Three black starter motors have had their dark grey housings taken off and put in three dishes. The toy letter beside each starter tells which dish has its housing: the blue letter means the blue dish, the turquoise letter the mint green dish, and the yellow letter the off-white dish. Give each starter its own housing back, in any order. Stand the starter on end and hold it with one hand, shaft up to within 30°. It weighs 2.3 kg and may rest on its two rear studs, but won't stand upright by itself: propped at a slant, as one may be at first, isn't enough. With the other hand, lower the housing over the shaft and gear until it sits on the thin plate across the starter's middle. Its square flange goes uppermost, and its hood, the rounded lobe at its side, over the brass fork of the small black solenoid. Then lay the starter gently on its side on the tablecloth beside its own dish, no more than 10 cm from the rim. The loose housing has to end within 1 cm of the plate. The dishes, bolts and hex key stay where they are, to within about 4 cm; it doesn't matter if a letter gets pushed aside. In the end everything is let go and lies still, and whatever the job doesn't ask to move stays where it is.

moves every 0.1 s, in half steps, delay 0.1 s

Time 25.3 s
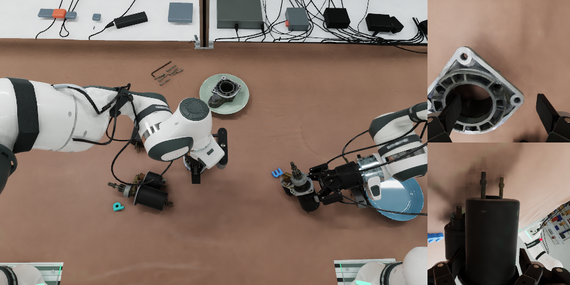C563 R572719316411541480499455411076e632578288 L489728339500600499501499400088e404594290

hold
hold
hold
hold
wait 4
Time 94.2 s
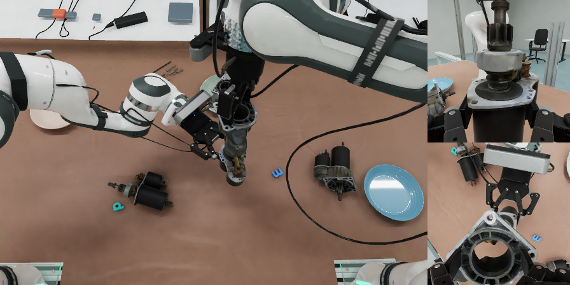C563 R513639334497598479552520583080e608575274 L517681330572501431431501428062e387615316

R502550502506504496490 L498496504
R504542502506502496490
R504528502506502496490 L502502494
R504518504506502496490 L502502490
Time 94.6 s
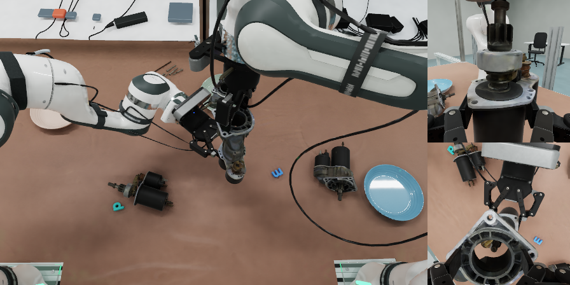C563 R513645334497598478553520583080e608575274 L516680331572499431431500428062e386616317

R504510504506502496490 L502504490
R504508504506502496490 L502504492
R504508504506502496490 L500504494
R504508504506502496490 L500504496
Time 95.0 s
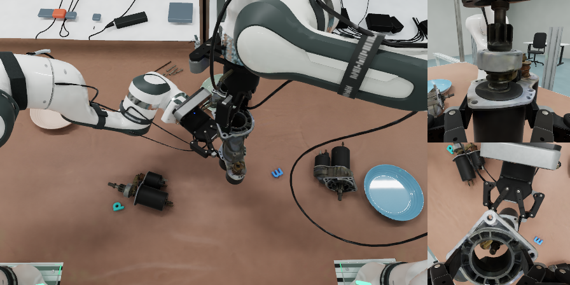C563 R513646334498598479553519583080e608575274 L516680330572499430430500428062e386616317

R504508502 L500504496
R502506500 L498504498
R502504500 L498504500
L498504500
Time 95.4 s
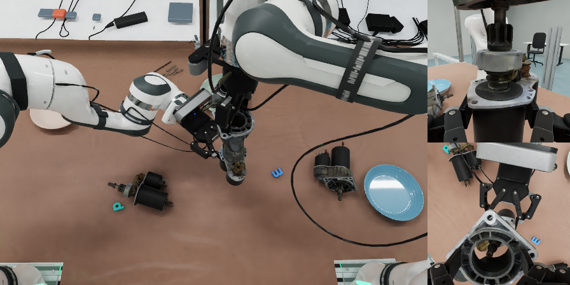C563 R513647335499598481553517583080e607575274 L517680330571499430430499429062e386616316

R504498500
R504496500
R504496500
R504496500
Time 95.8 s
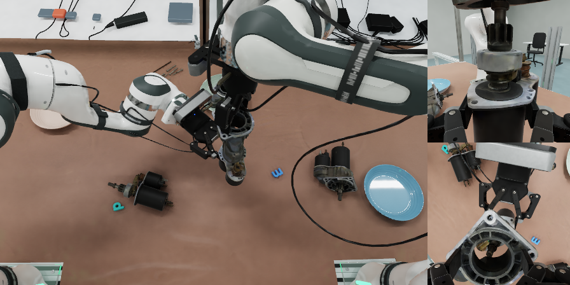C563 R513647335499598481554517583080e607575274 L516680330572500430430499428062e386616316

R504496500
R504498500
R504498500
hold
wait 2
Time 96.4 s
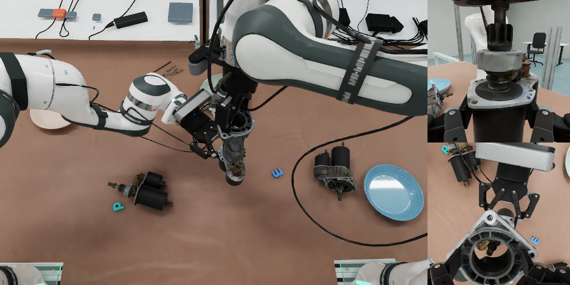C563 R513647335499598481554516583080e608575274 L516680330572500430430499428062e386616316

hold
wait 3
R494504504
R488510510496500502490
R479518519
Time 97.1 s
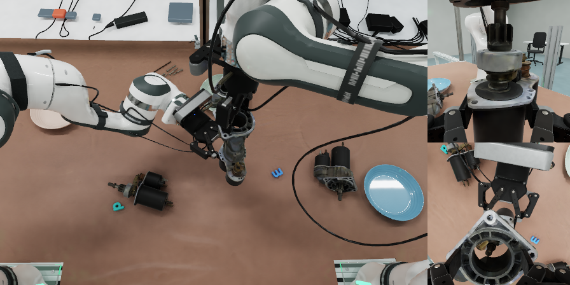C563 R514647335499598481554516583080e608575274 L516680330572500430430499428062e386616316

R471528527492500504490
R469536529492500504490
R471542529494500502490
R475540525
